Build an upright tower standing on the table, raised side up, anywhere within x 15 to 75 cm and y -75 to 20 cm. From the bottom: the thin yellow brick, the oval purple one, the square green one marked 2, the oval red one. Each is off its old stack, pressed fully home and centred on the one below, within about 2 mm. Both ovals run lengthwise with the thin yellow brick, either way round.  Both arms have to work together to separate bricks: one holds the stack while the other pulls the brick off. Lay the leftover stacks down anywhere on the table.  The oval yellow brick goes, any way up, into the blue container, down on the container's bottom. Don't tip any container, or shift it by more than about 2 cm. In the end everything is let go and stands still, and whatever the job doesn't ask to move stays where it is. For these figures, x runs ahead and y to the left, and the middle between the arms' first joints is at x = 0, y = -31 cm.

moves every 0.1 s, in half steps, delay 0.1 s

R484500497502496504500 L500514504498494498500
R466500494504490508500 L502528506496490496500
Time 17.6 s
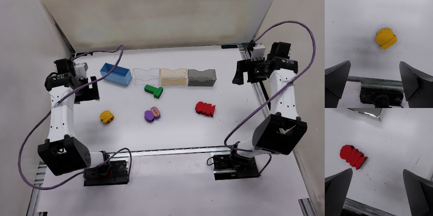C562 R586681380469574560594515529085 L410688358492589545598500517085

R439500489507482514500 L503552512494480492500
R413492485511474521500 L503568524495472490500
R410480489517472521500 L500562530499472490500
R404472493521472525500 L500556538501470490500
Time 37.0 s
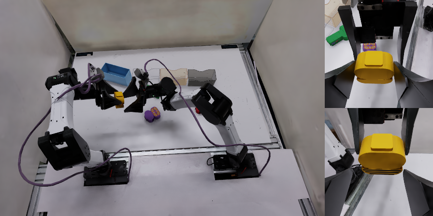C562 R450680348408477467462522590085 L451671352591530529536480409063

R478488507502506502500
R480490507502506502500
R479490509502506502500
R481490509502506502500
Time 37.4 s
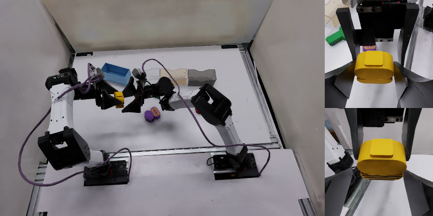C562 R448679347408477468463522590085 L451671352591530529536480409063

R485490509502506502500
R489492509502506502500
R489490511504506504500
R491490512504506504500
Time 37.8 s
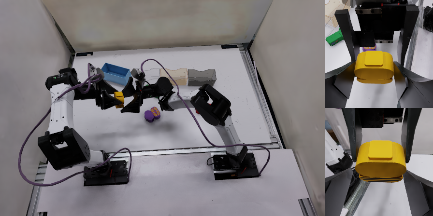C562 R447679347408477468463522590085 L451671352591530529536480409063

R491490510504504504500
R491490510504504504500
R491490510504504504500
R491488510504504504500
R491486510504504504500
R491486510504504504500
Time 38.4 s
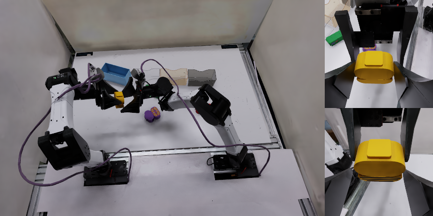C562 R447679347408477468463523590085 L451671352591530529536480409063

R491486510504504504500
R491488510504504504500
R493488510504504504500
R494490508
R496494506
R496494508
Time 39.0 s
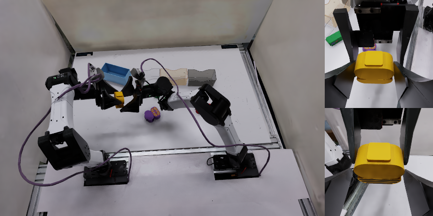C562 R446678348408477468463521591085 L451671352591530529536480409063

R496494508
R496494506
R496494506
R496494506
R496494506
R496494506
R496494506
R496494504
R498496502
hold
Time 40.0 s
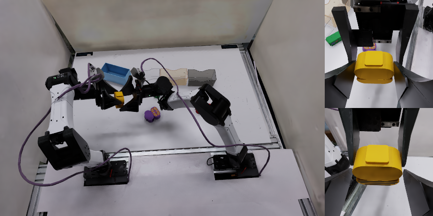C562 R446678348408476469464520591085 L451671352591530529536480409063

hold
hold
R498500500500500500463
R498500500500500500463
R498500500500500500474
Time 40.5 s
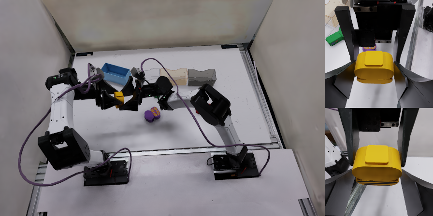C562 R446678349408476470465520591069 L451671352591530529536479409063

R500500500500500500486
R500500500500500500486
R500500500500500500486
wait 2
R498504498 L502498502
R496508496 L502492502
R494518494 L504482506
R490528491 L508474508
R489542487 L509460511500500502490
R485552483 L513448515
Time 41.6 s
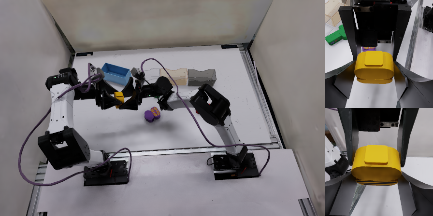C562 R446678349408476470465520592063 L451672352591531529536479409063

R483572479494510496490 L515436525500492504490
R479596473487516489490 L514432535498486504490
R480622469479528481490 L509436561497474510490
R478640467475538477490 L499434586505468514490
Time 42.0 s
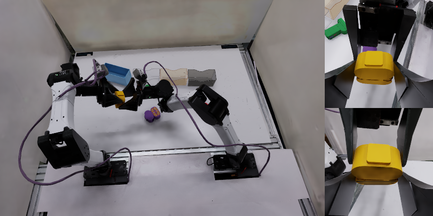C562 R445679349408470475469517594065 L451672353588540527539473412063

R480646469476540471483 L488438611515466517490
R489628473480536471486 L473452627521466523490
R504574506489538483486 L464486616511466525490
R513542525495540490486 L458508616505468526490
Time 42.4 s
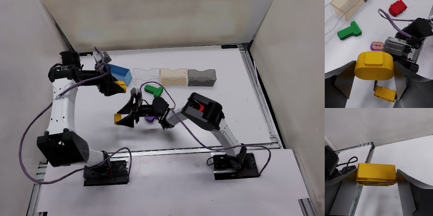C562 R441700340402482491486531594063 L452667364582544537551475418063

R515536523497540490490 L454510616507468526490
R515534513499536488490 L453504618509470527490
R512518503500524492490 L463492590513476523490
R514510501502524492490 L463492590515478523490
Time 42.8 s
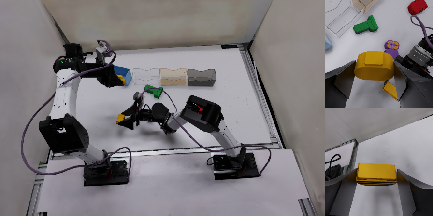C562 R442708343401490510506534594063 L447673378573553542562474426063

R516506505502526492490 L461494592515478523490
R520510503503530490490 L456496606515478525490
R516504499505530488490 L454504616513476527490
R516496501507530488490 L452508614513474527490
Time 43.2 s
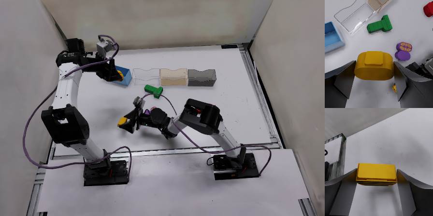C562 R443716343402499522520533592063 L443677388567559546568477431063

R518492505507530488490 L452506612513474527490
R520492507507530488490 L450504611515474527490
R522496507507530486490 L448502613515474527490
R520496505509528484490 L450502613515474527490
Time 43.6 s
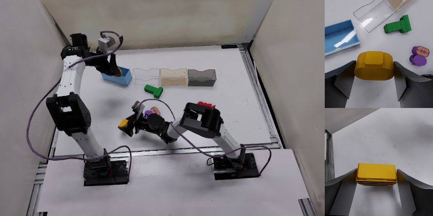C562 R444719342407507535536529589063 L438684400557566549575481437063

R522494505509528484490 L450504611512472529490
R520492505511528485490 L450506611512472529490
R520488507511528485490 L450506607512470529490
R518486509513530483490 L448512603510468531490
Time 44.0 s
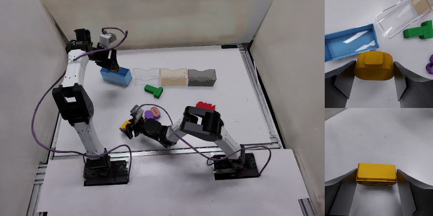C562 R445724341413516547549520585063 L433690413547572552582486444063

R513480511513530481490 L446514599508464533490
R507468512513526487490 L453506586510468531490
R503466512515526489490 L458508572506466530490
R505470514515526487490 L461510560504466532490
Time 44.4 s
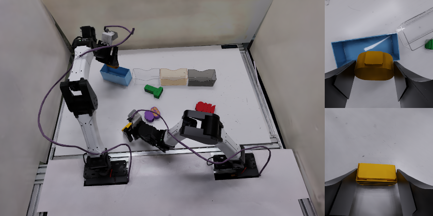C562 R447728341422524558561508579063 L428698424533577554589494454063

R503470512512520493490 L465494550509470527490
R503488510510514497490 L472498539507476522490
R505504510506510498490 L474498527505482516490
R503508510504508500490 L474492527507486514490
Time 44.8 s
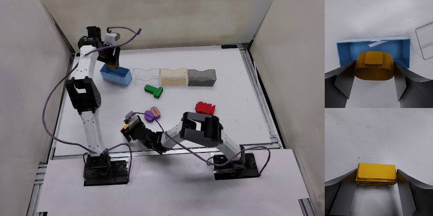C562 R448727342429525566568500573063 L426703428522582553592500462063

R500516506 L478490527509488513490
R496514502 L481482525511490511490
R494510500502500508490 L482476527511490511490
R494510500500498508490 L484476527512492509490
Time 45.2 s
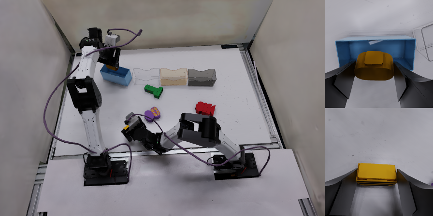C562 R448730343432526569570497571063 L425706428520583552593501463063

R496516500 L484476527512492509490
R498522498 L485472525514492509490
R500524498 L485468525514492509490
R502528496 L485466525515492511490
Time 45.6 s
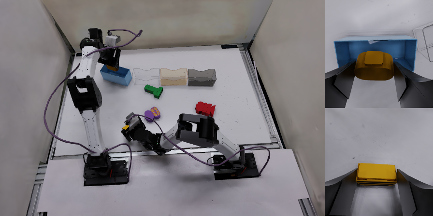C562 R448730343431522569571499571063 L425708428520584551593500463063

R504530496 L485466525515492511490
R504530496496496496490 L485466525516492509490
R504530494496496494490 L485466525516492509490
R506530494496496494490 L485466525516492509490
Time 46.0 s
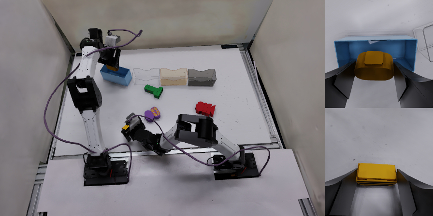C562 R447730343431521569571500570063 L425708428520584551593500464063

R506530494496496494490 L485466525516492509490
R506530494496496494490 L485466525516492509490
R506530494496496494490 L487466525514492509490
R506530494496496494490 L491468522514494507490
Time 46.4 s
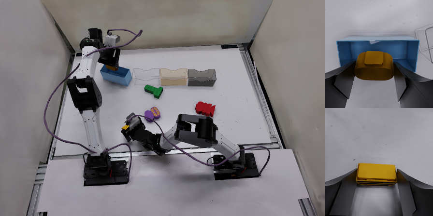C562 R447730344431520569571500570063 L424708429517584552594502465063

R506530494496496494490 L495470518512498505490
R508530494496496492490 L497474514510498503490
R508528496496498492490 L499476510508500502490
R510528497497498490490 L499476510508500502490
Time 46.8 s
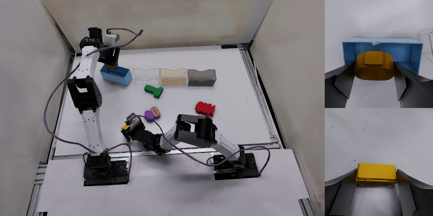C562 R447730344431519570571501570063 L423707430515583554594505467063

R510528497497498490490 L501476510508500502490
R510530497497498490490 L501476510508500502490
R510530497497498490490 L501476510508500502490
R510528497497498490490 L501476510508500500490
R510530497497498490490 L501476510508500500490
R510530497497498490490 L499476510508500500490
R510528497497498490490 L500478508506500500490
R508528494497498490490 L500478508506500500490
R510530495497498490490 L502478508506500500490
R510528497497498490490 L500480506
R510528497497498490490 L500480506
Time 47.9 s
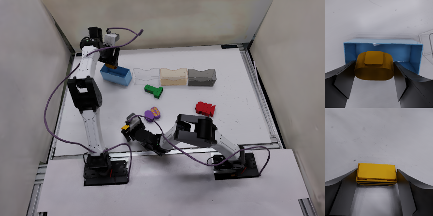C562 R447730344431519570571501570063 L423706431514582555594505467063

R510528497497498490490 L500482506
R510530497497498490490 L500480506
R510530497497498490490 L500482506
R508528496497498490490 L500482506
R510528497497498490523 L504486504502500502490
R510528497497498490523 L508490500498500502490
R508526496496498492520 L512506499494498502490
R504506496 L514530493486498501490
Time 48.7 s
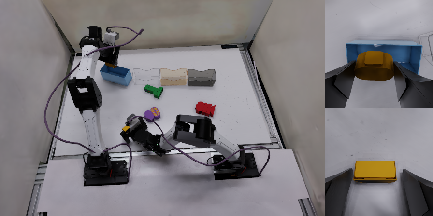C562 R448733343431522569571499570084 L424704432514581557594507467063

R511498491 L511560489480498501490
R517492485 L505580488476498501490
R530480472 L499582486476498501490
R542468460 L497574488480498501490
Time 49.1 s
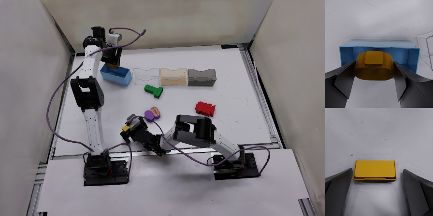C562 R448733343431522569571500570085 L426709432514584552594505467063

R548456457499488490500 L497562488484500499490
R544446462501480488500 L499554490486500499490
R539436482503470484500 L499556490486500499490
R530428494505462484500 L499564488484500499490
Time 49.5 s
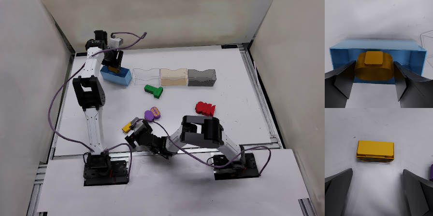C562 R456733336429530564566495575085 L425716431513587548594503467063

R528418508505454484500 L499568488482500499490
R529412524505452484500 L499564486484500499490
R530412532505450484500 L499552488486500499490
R530418532505446482500 L499540488488500499490
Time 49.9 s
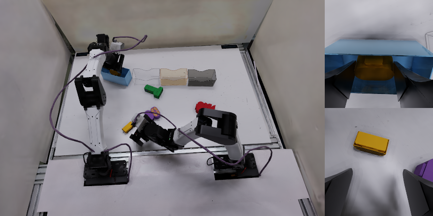C562 R461727338423540550550488586085 L425723430513589543594502467063

R534426534505444480500 L499530490490500499490
R532428538507442480500 L499526490492500500490
R526418543507440482500 L499522490492500500490
R522410545509440486500 L499518490492500500490
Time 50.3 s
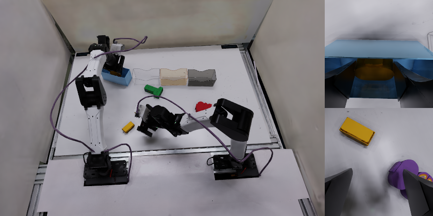C562 R469723346422553533529484595085 L425725430514590542594501467063

R522412543509438486500 L499518490492500500490
R526420541509438486500 L499518490492500500490
R526432537507438484500 L499518490492500500490
R528446536507438482500 L499518490492500500490
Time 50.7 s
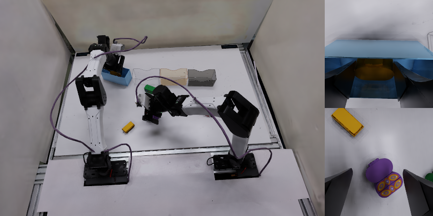C562 R474716356423562514504482598085 L425725430514590542594501467063

R527472528505438478500 L498516492494500500490
R531492520501440474500 L498512492
R530504510501440474500 L500504496
R526504505501442476500
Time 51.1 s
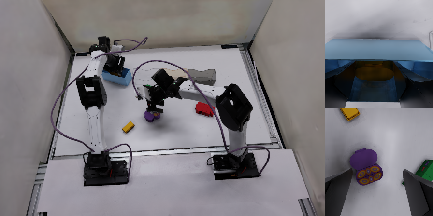C562 R477714364430572496477482596085 L425727429514591539594500467063

R522508495499452484500
R519506491499464490500
R515502489496474496500
R506492496498480500500
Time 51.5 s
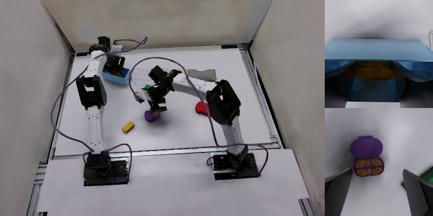C562 R480720364443580482456489589085 L425727429514591539594500467063

R496480504500486506500
R494480506500492508500
R494480506500496508500
R492482506499496510500
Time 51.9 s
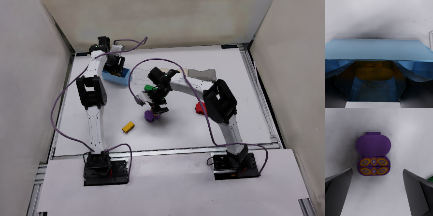C562 R481722363448582477450492586085 L425727429514591539594500467063

R490484507499498510500
R488478507499498512500
R487474509501498512500 L498494502
R487470509501498512500 L500494502
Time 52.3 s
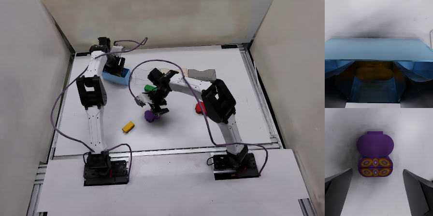C562 R482724363449583476449494586085 L426728428514591538594500467063

R487468509501498512500 L500494502
R487468509501498512500 L500494502
R487468509501498514500 L498492502
R487468509501498514500 L500492504
R487468509501498514500 L500492504
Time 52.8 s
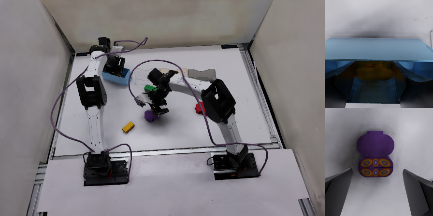C562 R482725362450583475449495586085 L426728428514591538594499467063

R487468509501500514500 L500492504
R487468509501500514500 L500492504
R487468509501500514500 L500492504
R487468509501500512500 L500492504
R487468509501500514500 L500492504
R487468509503500512500 L500492504
R487470509503498512500 L500492504
R487470509503498512500 L498492504
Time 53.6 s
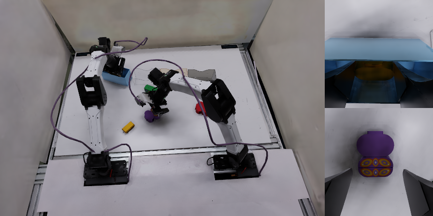C562 R482724363449582475449495586085 L426728428514591538594499467063

R487470509503498512500 L498492504
R487470509503500512500 L500492504
R487470509503500510500 L500492504
R487470509503500510500 L500492504
R487470509503500510500 L500492504
R487470509503500510500 L500492504
R487470509503500510500 L500492504
R490472507503500510500 L500492504
R492476506504500508500 L500492504
R494480504504500506500 L500492504
R494480504504500506500 L500492504
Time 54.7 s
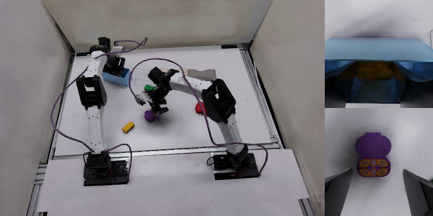C562 R481723363447581475449494586085 L426728428514591538594499467063

R494480504504500506500 L500492504
R494488502 L500492504502500500514
R494496502502498504500 L500492504502500500514
R496512498500498500500 L500494504502500500512
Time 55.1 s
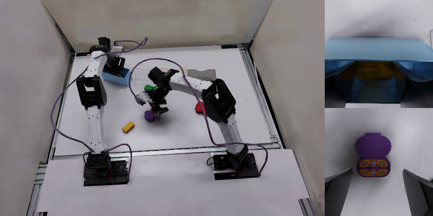C562 R481723363447581475449494586085 L426728428514591538594499467069

R496528494498498498500 L500492504
R498538492496498496500 L500484504
R499550490494498494500 L500476506506500500500
R503554488494498492500 L500456508510500501500
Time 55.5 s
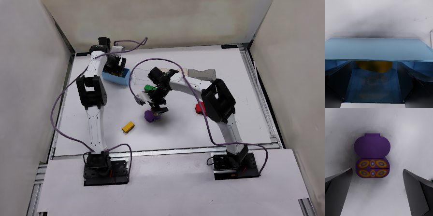C562 R481724363447581474449494586085 L425728429514591538594500467075

R503552486494498492500 L500440506512500501500
R503544488494498492500 L500412508518500501500
R505538488496498494500 L500390508522500501500
R505534490496498494500 L500380504524500497500
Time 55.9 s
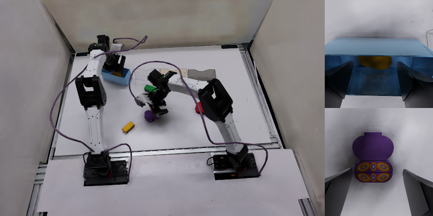C562 R481729363449582473449497586085 L425722430514590542594501467075

R502524492 L500380500522498495500
R503522490 L502412498516500495500
R503522490 L511436489505498482509
R502520492 L513454479498498470509
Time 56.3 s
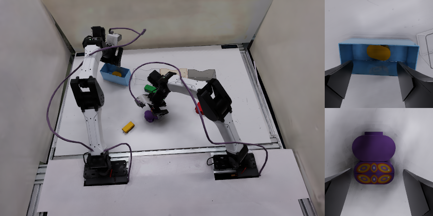C562 R481730363450582472449498586085 L426706431514584552595505468077

R502520492 L520464461492496458506
R502520492 L519474445487496451500
R503520490 L524480423485494445500
R503520490 L535482412485494443500
